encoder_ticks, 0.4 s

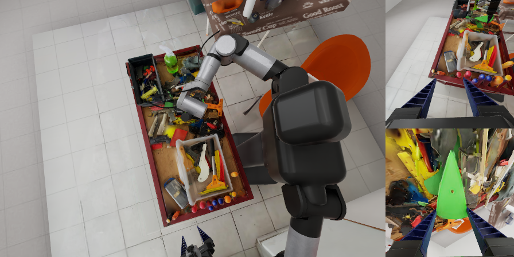R joints -88 -58 83 -99 -89 95 -28, 332 -257 88, -10 -33 -94, 3 -94 33, 75. L joints -15 69 20 -86 107 90 150, 397 354 220, 35 -66 -66, -88 -47 0, 70. Camera 388 120 1060, -1 -25 -97, -100 3 1
1049,1389,2992,919,1040,3124,1735,75,1874,2836,2278,1075,3268,3068,3754,70

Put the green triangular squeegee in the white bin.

1004,1374,2999,852,1026,3117,1738,34,1874,2836,2278,1075,3268,3068,3754,71
